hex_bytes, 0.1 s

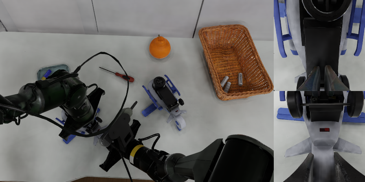R -93 699 225, -68 56 47, 57 0 82, 16. L -142 652 258, 3 100 6, 56 -6 82, 6. Camera 761, 0 88 48, 100 0 0

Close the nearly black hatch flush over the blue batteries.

800800800800800800FFF7FC80B7B5800800800F2B
